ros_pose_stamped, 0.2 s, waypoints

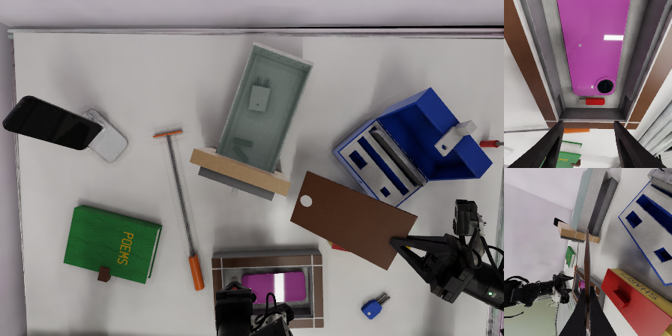R 371 -236 150, 34 85 -40, 18 -48 -86, 5. L 211 54 69, 0 7 -100, -100 -4 -1, 66. Camera 537 8 599, -8 2 -100, 0 -100 -2
right_pose: {position: {x: 0.3714, y: -0.2359, z: 0.1500}, orientation: {x: -0.836, y: 0.013, z: -0.196, w: 0.512}}
right_gripper: {position: 0.0050}
left_pose: {position: {x: 0.2114, y: 0.0542, z: 0.0688}, orientation: {x: -0.720, y: 0.693, z: 0.023, w: 0.028}}
left_gripper: {position: 0.0659}

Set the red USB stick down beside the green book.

right_pose: {position: {x: 0.3714, y: -0.2359, z: 0.1503}, orientation: {x: -0.836, y: 0.014, z: -0.195, w: 0.513}}
right_gripper: {position: 0.0000}
left_pose: {position: {x: 0.2070, y: 0.0572, z: 0.0687}, orientation: {x: -0.719, y: 0.693, z: 0.035, w: 0.032}}
left_gripper: {position: 0.0649}
